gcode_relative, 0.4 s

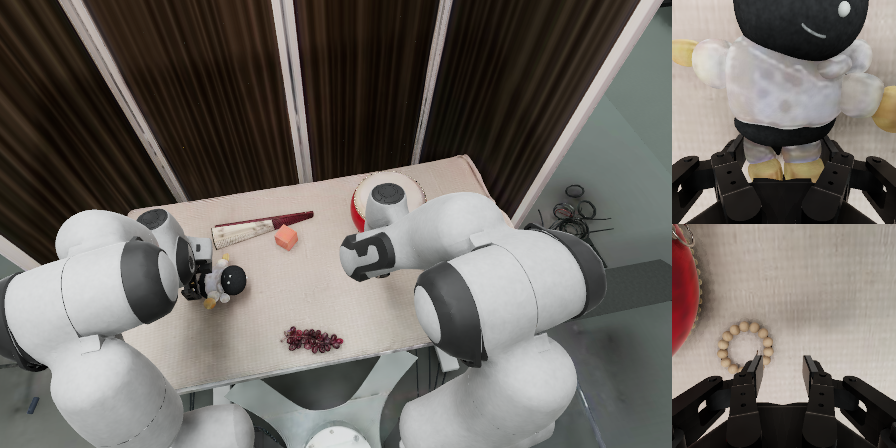R 430 -163 99, 0 0 -100, -100 -6 0, 37. L 450 347 52, 0 0 -100, -100 -7 0, 64. Camera -84 -26 1106, 55 -3 -83, -9 -100 -2

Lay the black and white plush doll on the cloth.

T1 G91 G1 X9.3 Y7.7 Z-19.3 A0.1 B0.1 C0.6 S37.3
T2 G91 G1 X-0.7 Y21.8 Z-13.5 A0.1 B-0.1 C0.2 S23.7
